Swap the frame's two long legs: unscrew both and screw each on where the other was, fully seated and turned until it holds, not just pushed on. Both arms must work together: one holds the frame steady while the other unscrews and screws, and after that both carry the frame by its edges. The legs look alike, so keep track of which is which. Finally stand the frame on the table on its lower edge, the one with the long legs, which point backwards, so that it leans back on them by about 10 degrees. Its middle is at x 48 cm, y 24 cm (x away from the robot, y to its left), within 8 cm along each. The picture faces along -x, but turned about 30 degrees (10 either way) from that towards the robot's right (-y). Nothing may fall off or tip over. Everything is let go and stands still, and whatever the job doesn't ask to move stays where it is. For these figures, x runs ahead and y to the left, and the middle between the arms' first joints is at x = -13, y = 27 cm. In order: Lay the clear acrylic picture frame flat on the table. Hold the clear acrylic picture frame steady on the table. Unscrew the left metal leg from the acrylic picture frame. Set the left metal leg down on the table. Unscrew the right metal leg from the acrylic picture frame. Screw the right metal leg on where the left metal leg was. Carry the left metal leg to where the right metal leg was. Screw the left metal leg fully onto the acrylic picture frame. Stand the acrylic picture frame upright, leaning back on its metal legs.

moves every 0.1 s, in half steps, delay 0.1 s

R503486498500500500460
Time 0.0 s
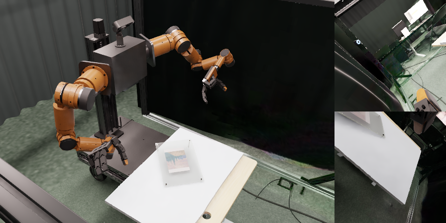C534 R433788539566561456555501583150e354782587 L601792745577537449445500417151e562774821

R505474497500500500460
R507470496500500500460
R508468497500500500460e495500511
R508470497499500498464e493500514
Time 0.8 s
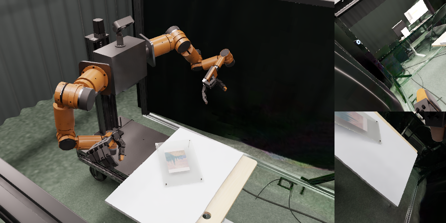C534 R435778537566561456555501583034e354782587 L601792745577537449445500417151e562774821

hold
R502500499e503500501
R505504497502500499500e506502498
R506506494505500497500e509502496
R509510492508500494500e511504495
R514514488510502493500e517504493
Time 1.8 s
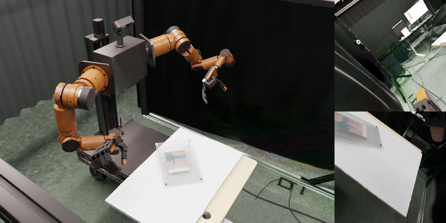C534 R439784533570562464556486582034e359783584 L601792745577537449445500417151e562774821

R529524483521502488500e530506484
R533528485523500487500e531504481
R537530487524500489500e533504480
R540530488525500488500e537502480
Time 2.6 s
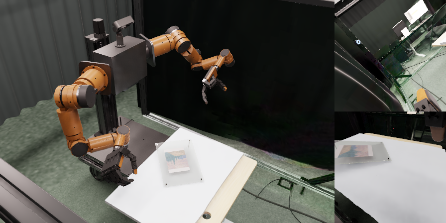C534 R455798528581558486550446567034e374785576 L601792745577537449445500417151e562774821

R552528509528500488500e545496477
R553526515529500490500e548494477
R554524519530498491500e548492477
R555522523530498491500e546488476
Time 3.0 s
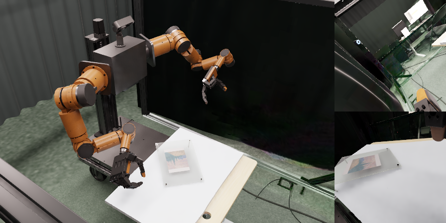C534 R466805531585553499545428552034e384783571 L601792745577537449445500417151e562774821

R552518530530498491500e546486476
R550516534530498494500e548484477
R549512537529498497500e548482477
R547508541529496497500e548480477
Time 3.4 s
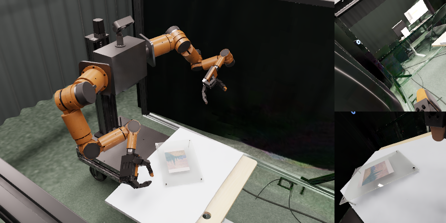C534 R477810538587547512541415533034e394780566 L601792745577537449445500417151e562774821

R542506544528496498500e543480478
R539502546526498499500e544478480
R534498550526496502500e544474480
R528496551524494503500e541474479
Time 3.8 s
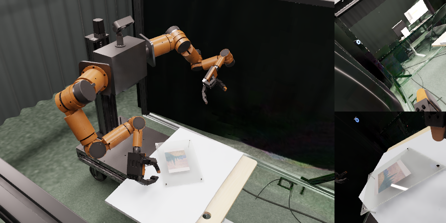C534 R486811548587543524540410515034e404776561 L601792745577537449445500417151e562774821

R524494549524496503500e538474481
R519490550522496504500e538472481
R512488550519496507500e536470483
R508486548517494508500e535470484
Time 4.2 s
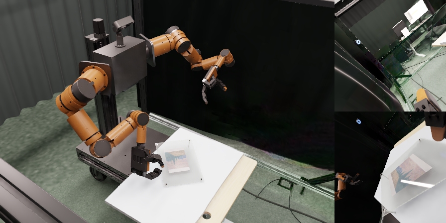C534 R490810560585541534543410500034e412770557 L601792745577537449445500417151e562774821

R504484545517494508500e530470484
R498484543516496509500e528472484
R496484541513496508500e526472485
R494484538513494508500e523472487
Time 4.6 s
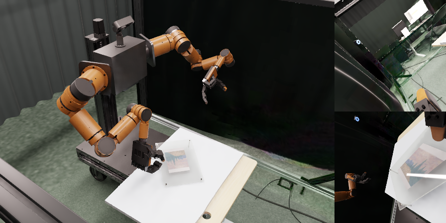C534 R490808570580541543550414490034e419763554 L601792745577537449445500417151e562774821

R489484534511494509500e520474487
R487484531508496509500e519474489
R486484529508496509500e517476489
R485484525507496507500e515478490
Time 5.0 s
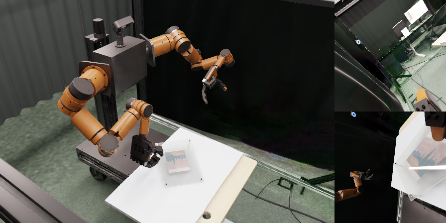C534 R487804578576544549557419485034e423758551 L601792745577537449445500417151e562774821

R486484519506496506500e513480491
R487486516504496507500e512482492
R488488515504498507500e511484495
R489490512503498505500e509486496
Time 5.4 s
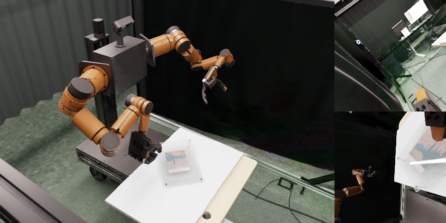C534 R484801582572545553562423483034e426753549 L601792745577537449445500417151e562774821

R491492508502498503500e507490496
R494494506e505492497
R498498504e504496499
Re503498501
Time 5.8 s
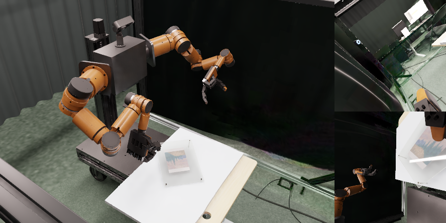C534 R482800584570546554563425482034e427751548 L601792745577537449445500417151e562774821

hold
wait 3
R498510501
R497522502501498502500
R496528501e496486483
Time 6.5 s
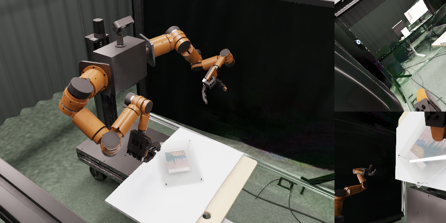C534 R482802585570546555564425482034e427751548 L601792745577537449445500417151e562774821

R497528499e497482481
R498522497
R497524499
R497526499
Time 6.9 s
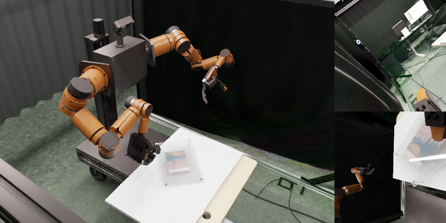C534 R481807585569546555564425482034e425750545 L601792745577537449445500417151e562774821

R497526499
R497528499e496496493
R497524499e498494494
R499522498
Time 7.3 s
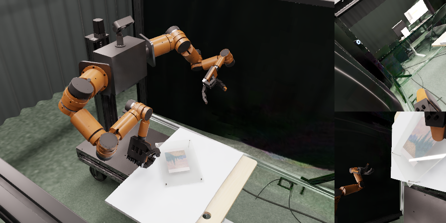C534 R481813585569546555564425482034e424751545 L601792745577537449445500417151e562774821

R498524501
R497522499
R497520499
R498520501
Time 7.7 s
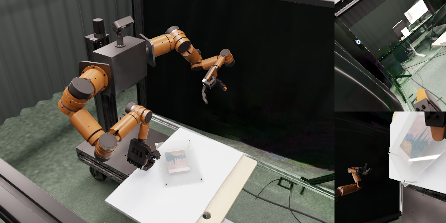C534 R480818585569546555564425482034e422752545 L601792745577537449445500417151e562774821

R498518501
R500512500
R500510500
R500512500
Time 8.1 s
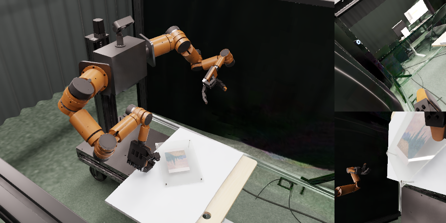C534 R480821585569546555564425482034e422753545 L601792745577537449445500417151e562774821

R497512499
R497510499
R500510500
R500508500
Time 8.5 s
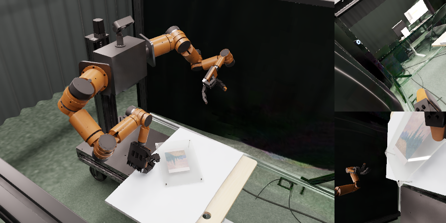C534 R480824585569546555564425482034e421754545 L601792745577537449445500417151e562774821

R500506500
R500506500
R500506500
R500506500
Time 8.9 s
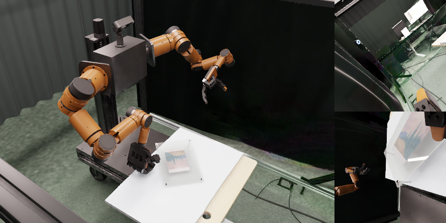C534 R480825585569546555564425482034e421754546 L601792745577537449445500417151e562774821

R500506500
R500506500
R500504500
R498504501
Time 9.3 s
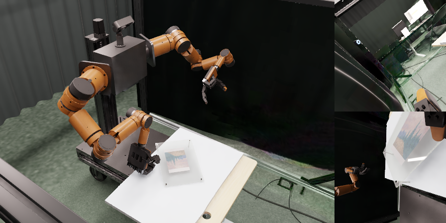C534 R480826585569546555564425482034e421755546 L601792745577537449445500417151e562774821

R498506501
R500506500
R500504500
R500504500
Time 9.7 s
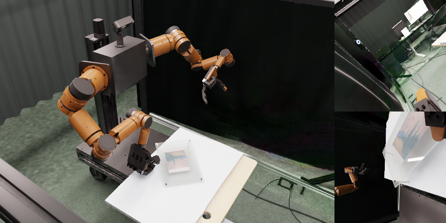C534 R480827585569546555564425482034e420755546 L601792745577537449445500417151e562774821

R500504500
R500504500
hold
hold
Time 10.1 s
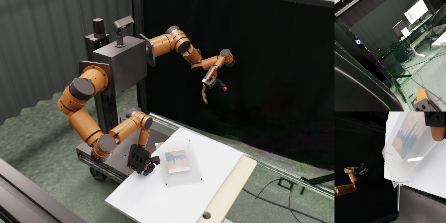C534 R480828585569546555564425482034e420755546 L601792745577537449445500417151e562774821

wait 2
R503502501
R503502501
R503502501
R506502501
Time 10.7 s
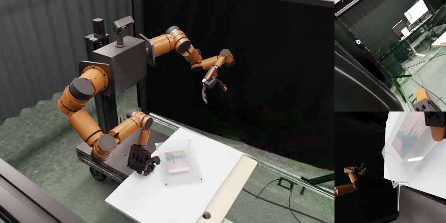C534 R480828585569546555564425482034e420755546 L601792745577537449445500417151e562774821

R506502501
R503502501
R503502501
R506502501
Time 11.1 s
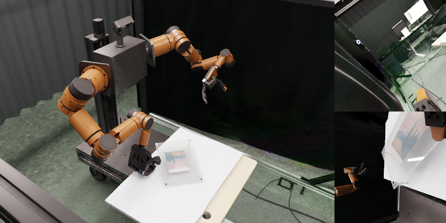C534 R481829585569546555564425482034e421755547 L601792745577537449445500417151e562774821

R506502501
R503502501
R503502501
R506502501
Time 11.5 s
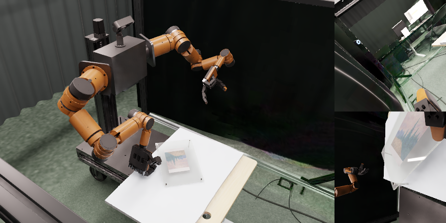C534 R482829585569546555564425482034e421755547 L601792745577537449445500417151e562774821

R506502501e502508511
Re500510510
R503502501
R504502499
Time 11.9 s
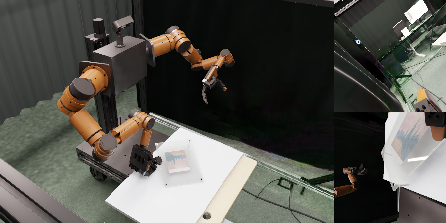C534 R483830585569546555564425482034e422756548 L601792745577537449445500417151e562774821

R506502501
R504500502
R500500500
R500500500
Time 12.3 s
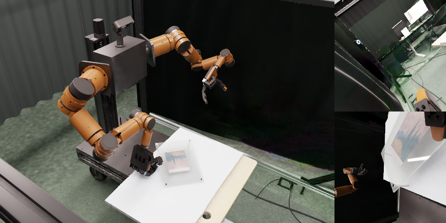C534 R484830586569546555564425482034e422756549 L601792745577537449445500417151e562774821

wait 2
R503500501
R503498501
R503498501
R506498501
R506498501
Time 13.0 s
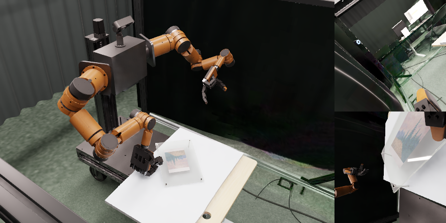C534 R484830586569546555564425482034e422756549 L601792745577537449445500417151e562774821

R506498501
R506498501
R506498501
R506498501
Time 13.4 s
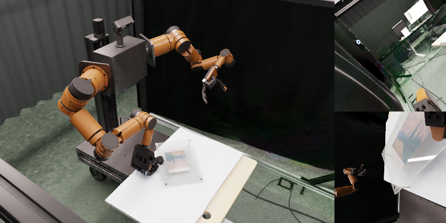C534 R486829586569546555564425482034e423756550 L601792745577537449445500417151e562774821

R504500502
R504500502e498508508
R504498499e500508510
R506498501
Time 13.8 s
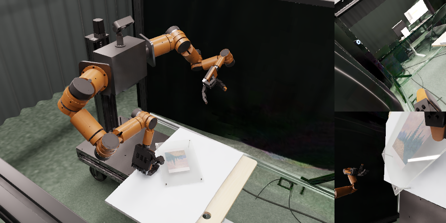C534 R486829586569546555564425482034e424756551 L601792745577537449445500417151e562774821

R503498501
R503500501
R506500501
R506500501
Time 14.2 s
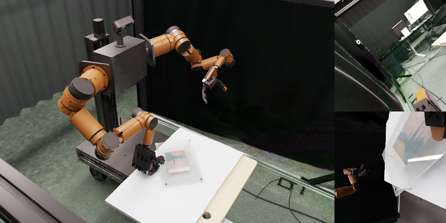C534 R487829586569546555564425482034e424757551 L601792745577537449445500417151e562774821

R506500501
R506500501
R506500501
R506500501
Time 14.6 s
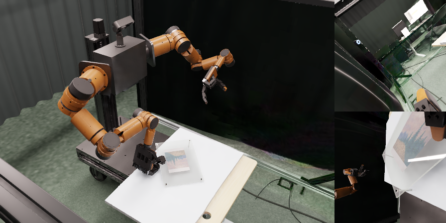C534 R488829586569546555564425482034e425756552 L601792745577537449445500417151e562774821

R504500502
R504500502
R506500501
R506500501e500508510
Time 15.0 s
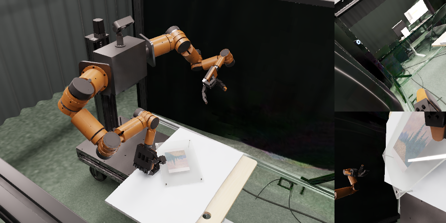C534 R489829586569546555564425482034e425756552 L601792745577537449445500417151e562774821

R506500501e500508510
hold
R504500499
R506500501
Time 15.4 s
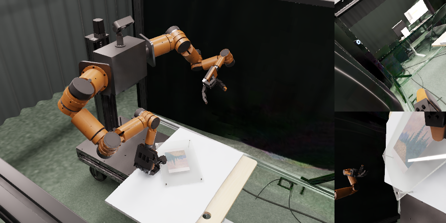C534 R490829587569546555564425482034e426757554 L601792745577537449445500417151e562774821

R506500501
R506500501
R504500502
R504500502
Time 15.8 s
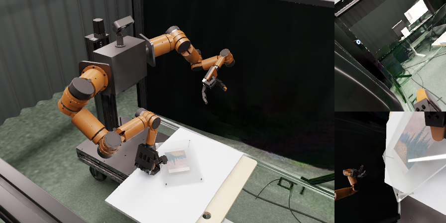C534 R491829587569546555564425482034e426757554 L601792745577537449445500417151e562774821

R506500501
R506498501
R506498501
R506500501e500508510
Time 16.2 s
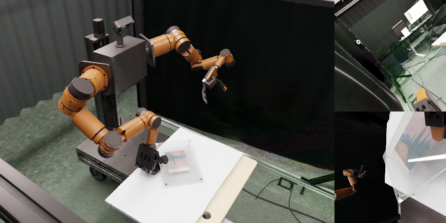C534 R492829587569546555564425482034e427757555 L601792745577537449445500417151e562774821

R506500501e500508510
R504502502
hold
hold
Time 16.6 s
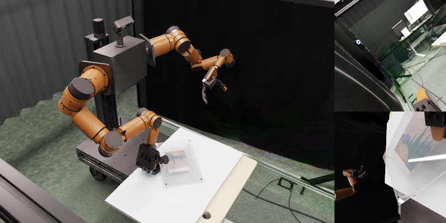C534 R493829587569546555564425482034e427757556 L601792745577537449445500417151e562774821

hold
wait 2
R500500500500500500467
R500500500500500500467
R500500500500500500491
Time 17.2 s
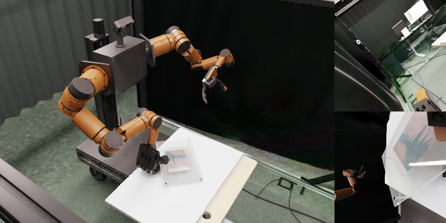C534 R493829587569546555564425482008e427757556 L601792745577537449445500417151e562774821

hold
hold
hold
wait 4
R517484496486494493498
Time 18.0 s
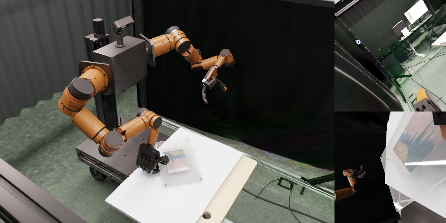C534 R493829587569546555564425482003e428757557 L601792745577537449445500417151e562774821

R530468491471490486498
R533462492468488485499
R532462493468488485499
R530464494470486484500
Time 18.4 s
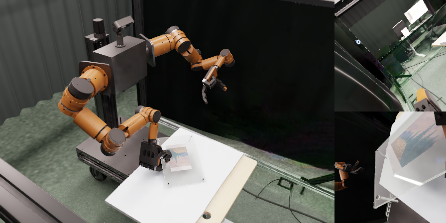C534 R499822585570551550557418503001e431755560 L601792745577537449445500417151e562774821

R528464495470486484500
R528462495470486481500
R528464498472484483500
R527464496472486483500
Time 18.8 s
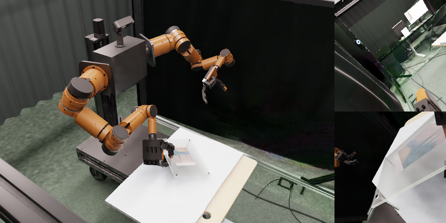C534 R506814583572552546544415528000e434754564 L601792745577537449445500417151e562774821

R527464496470484481500
R525466498472482483500
R525464498473484482500
R527464496473484482500e495508503
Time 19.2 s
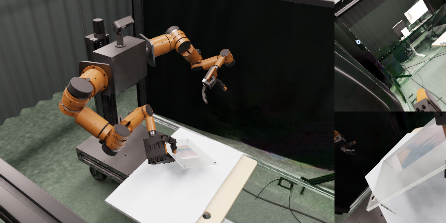C534 R511806583574552543527419551000e436753565 L601792745577537449445500417151e562774821

R525466498473482482500e493510500
R523468499473482482500
R523466499474480484500
R526462499475478485500
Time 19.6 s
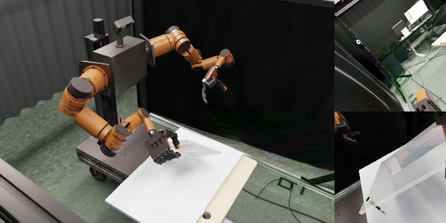C534 R517798582575550543507429570000e435753565 L601792745577537449445500417151e562774821

R528460498474478486500e492500481
R533454499473478492500e494494480
R534452501474478501500
R538446503472476502500
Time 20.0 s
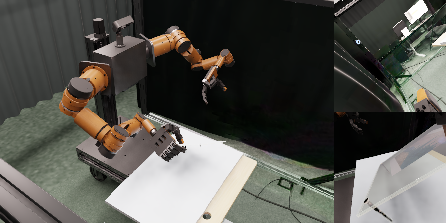C534 R524789583570554546489445583000e435751560 L601792745577537449445500417151e562774821

R538448503472478502500
R536450507472478502500e498482479
R535452513472476502500e492490477
R531458513473478504500
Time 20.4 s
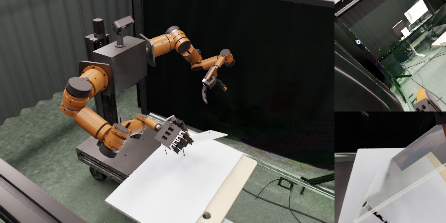C534 R532778585560567544474464589000e437743555 L601792745577537449445500417151e562774821

R530458516473478504500
R531462520472476502500e498482482
R530466523472476502500e493492483
R526472524475478502500
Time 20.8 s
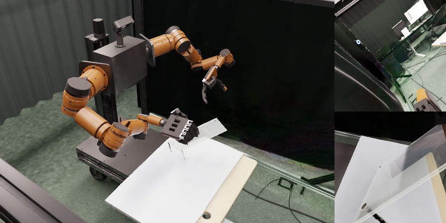C534 R539770589550578539458483589000e438738551 L601792745577537449445500417151e562774821

R525472526473478504500
R518478524478482503500
R513484520484486501500
R512488521484486501500
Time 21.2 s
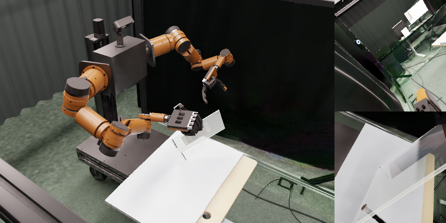C534 R543765595542586531445497583000e437735549 L601792745577537449445500417151e562774821

R508492516488490501500
R507492514488490501500
R509490520487488502500e491514497
R510490522487488502500e493514500
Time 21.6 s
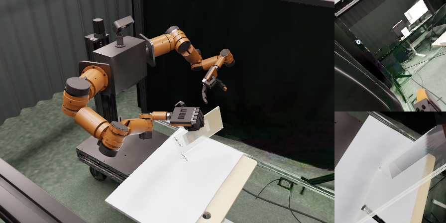C534 R546763599538589524437506578000e437734548 L601792745577537449445500417151e562774821

R507494517488490501500
R507494517488490501500
R507492524487488502500e496510501
R507490524484488501500e494516502
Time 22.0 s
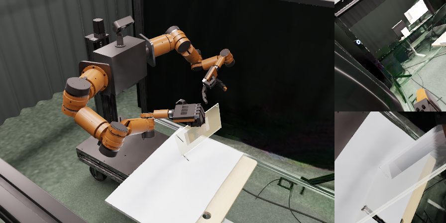C534 R547762604535592518430512571000e436735548 L601792745577537449445500417151e562774821

R505494521489490502500
R505498521489490502500
R505502525487488502500e496514505
R504502527486488500500e494522506
